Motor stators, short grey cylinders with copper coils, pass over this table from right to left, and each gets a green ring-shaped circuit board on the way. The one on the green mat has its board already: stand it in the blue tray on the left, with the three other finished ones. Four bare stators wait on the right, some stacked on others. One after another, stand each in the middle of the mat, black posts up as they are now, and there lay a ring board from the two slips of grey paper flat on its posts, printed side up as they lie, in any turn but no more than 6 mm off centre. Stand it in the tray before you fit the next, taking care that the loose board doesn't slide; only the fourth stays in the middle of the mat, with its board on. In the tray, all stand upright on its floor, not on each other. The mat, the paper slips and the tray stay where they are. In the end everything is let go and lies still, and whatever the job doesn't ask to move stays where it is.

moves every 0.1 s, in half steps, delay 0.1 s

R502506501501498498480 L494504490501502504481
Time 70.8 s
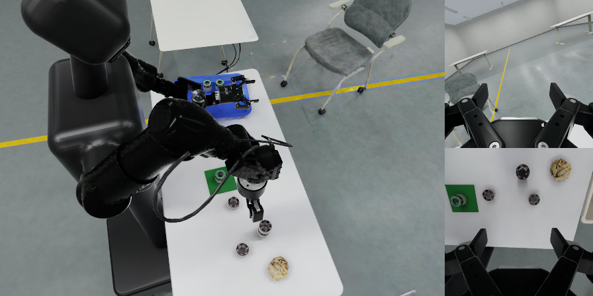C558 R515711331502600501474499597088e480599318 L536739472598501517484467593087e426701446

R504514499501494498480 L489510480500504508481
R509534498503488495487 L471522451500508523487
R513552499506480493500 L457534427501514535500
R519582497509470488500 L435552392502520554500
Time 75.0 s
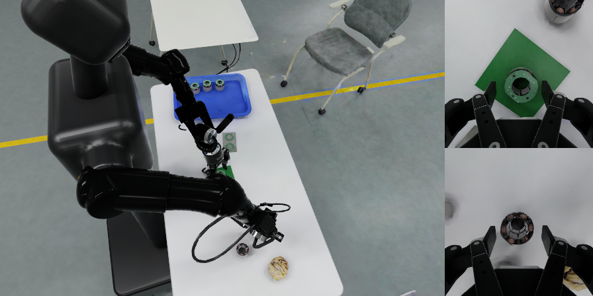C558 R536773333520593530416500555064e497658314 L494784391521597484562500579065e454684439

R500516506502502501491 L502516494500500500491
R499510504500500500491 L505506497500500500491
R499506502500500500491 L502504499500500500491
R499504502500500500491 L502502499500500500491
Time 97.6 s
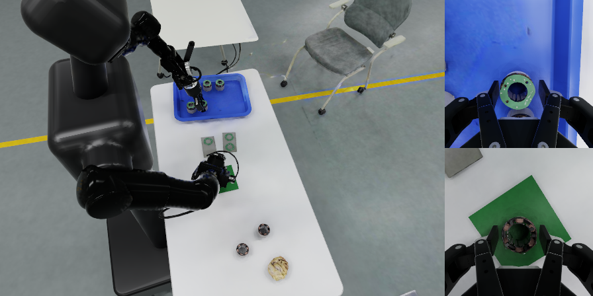C558 R495785390511593534405499532060e483681326 L471786488529596503489500599060e425670478

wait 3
R498490499 L500490500
R498478499 L500480500
R499450498 L499452498
R499422498 L499430496
R510414478500506500507 L502424478500510500495
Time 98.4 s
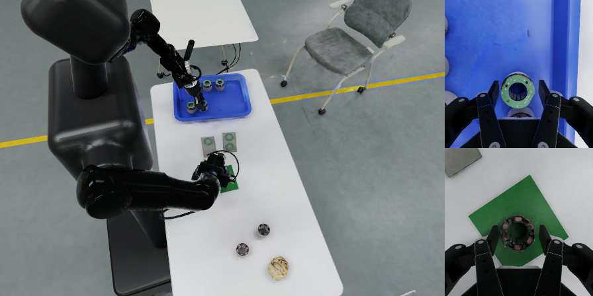C558 R495783390511594534405500532060e485680324 L472783488529596503489500599060e424667479

R521414458500510500507 L504426460501518502495
R542434418500518500505 L510448422501538502500
R562454384500524500500 L514472390503554505500
R577474355502530501500 L519498356502572507500
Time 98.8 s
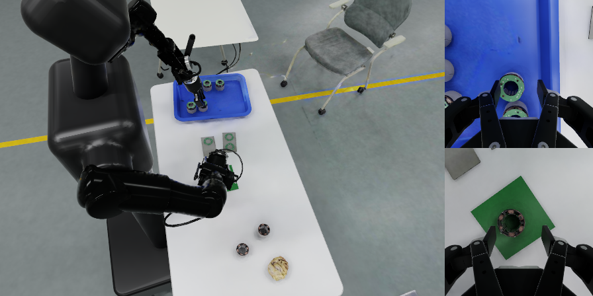C558 R498775385512594533407500535066e489676318 L473776484529596502495500600056e424662481

R587486335502534501500 L523516332502584507500
R594496322502536499500 L527530313502594509500
R593504311502538501500 L527538302504598509500e580544449
R595510306502538501500 L526546308504596509500e584550439
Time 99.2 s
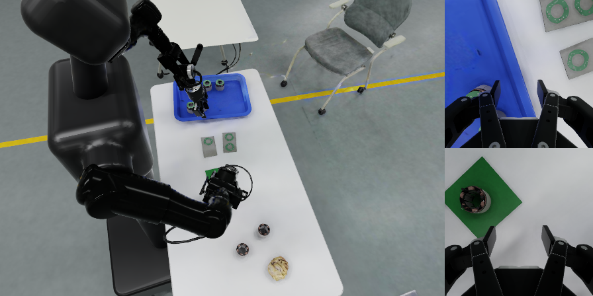C558 R509773365517593531413500549067e491671303 L476777464526596493529499596056e430663478

R596512302500538500500e490462404 L523550318502590507500
R591514313500536500500e490466421 L519552350502574507500
R591514319500536500500 L515554380503560505500
R575510350500530500500 L510550414501544504500
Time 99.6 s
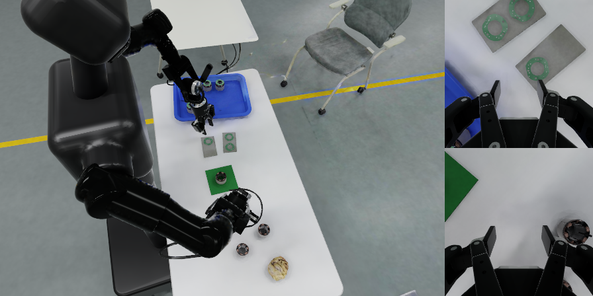C558 R518775347521593529419500559067e490668293 L479782447520597487556499583056e437668473

R561508378500524500500 L506546437501532502500
R545506408500518500500 L501538459501520502500
R532504434500514500500 L495532472499514502500
R520502454500510500500 L495524480499508502500
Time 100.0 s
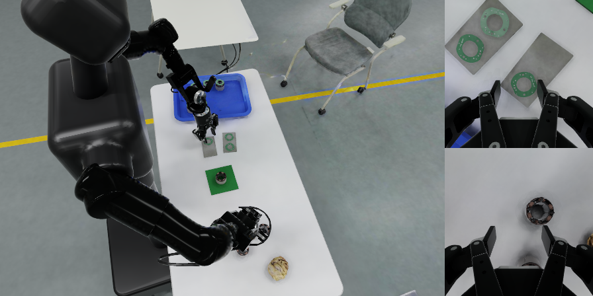C558 R526776332524593527426500567067e489666288 L481787439518597485567499574056e442672467

R513502468500506500500 L493518488
R508502479 L494512490
R504502486 L493510494
R503502490 L493506494
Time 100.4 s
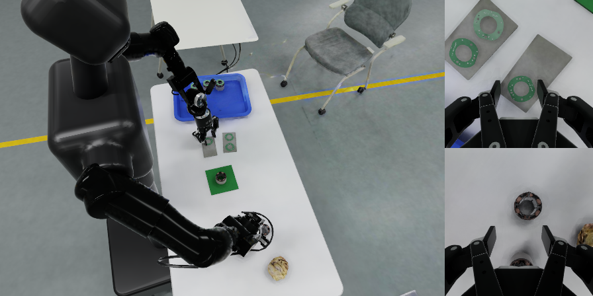C558 R527776329524593526427500568067e489666287 L481789438518597485568499573056e443674466

R502500492 L493506496
R500500494 L493504496
L495504497
L496502499
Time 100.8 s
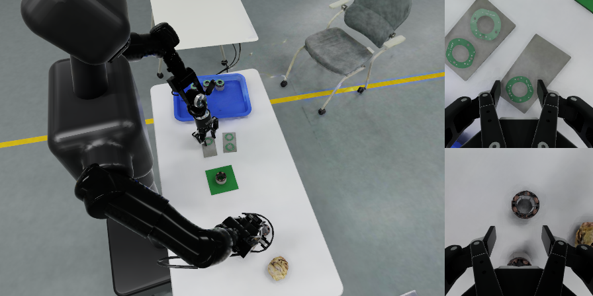C558 R528776328524593526428500569067e489666287 L480789438517597484568500573056e443674465

hold
hold
R499500504
R499500504
R499500504
R499500504
R499500504
R499500504
R499500504
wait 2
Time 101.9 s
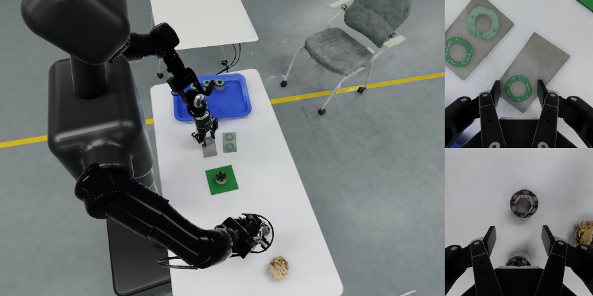C558 R528776328524593526428500569067e489666287 L480790438517597484568500573056e443675465

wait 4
L502500499
L502502499
L502504499
L504506499
L502508499
L501508498
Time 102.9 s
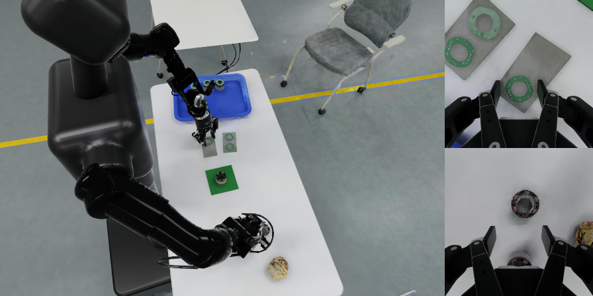C558 R528776328524593526428500569067e489666287 L480790438517597485568500573056e443675465

L499510498
L496510499
L494512498
L494512498
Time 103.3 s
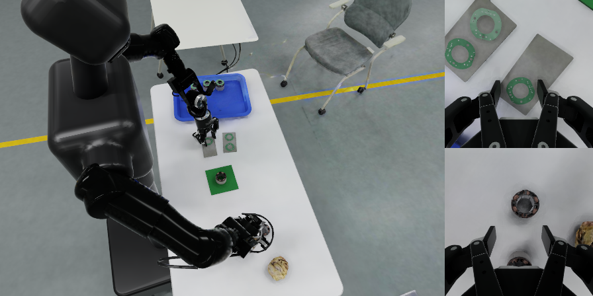C558 R528776328524593526428500569067e489666287 L481790438517597485568499573056e443675465

L494512498
L494512498
L500500500
hold
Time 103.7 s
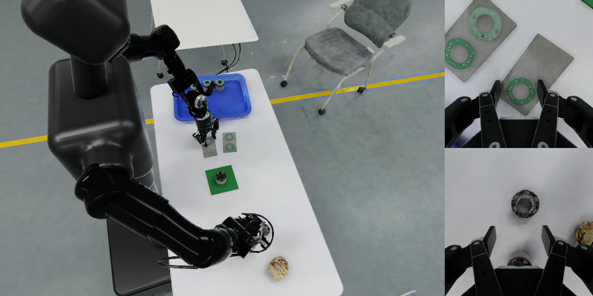C558 R528776328524593526428500569067e489666287 L481791438517597484568500573056e443676464

hold
L498496499
L498494501
L498494501
L498496501500500500478
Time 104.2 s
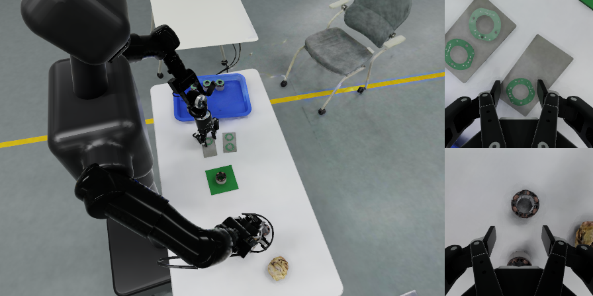C558 R528776328524593526428500569067e489666287 L481791438517597484568500573056e443675464

L497498503500500500478
L497500503500500500486
L499500504502500499493
L499500504502500501493
